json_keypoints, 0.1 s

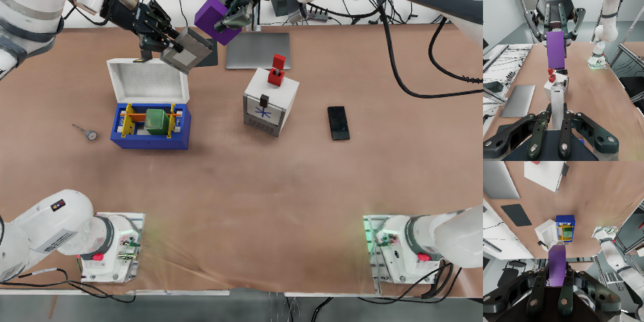R 461 88 517, -1 72 -70, -100 2 3, 31. L 464 205 448, -1 -70 -71, -100 1 0, 25. Camera -16 32 933, 31 2 -95, 0 -100 -2
{"right": {"points": [461.6, 1.8, 600.4, 486.4, 87.2, 515.9, 435.1, 88.2, 517.4]}, "left": {"points": [465.2, 289.7, 533.7, 441.5, 205.7, 448.2, 486.7, 205.2, 448.2]}}

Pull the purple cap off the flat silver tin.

{"right": {"points": [463.3, 4.0, 600.1, 472.2, 90.2, 516.5, 452.1, 90.6, 517.1]}, "left": {"points": [464.9, 289.7, 535.0, 454.1, 205.1, 450.0, 474.1, 204.9, 450.0]}}
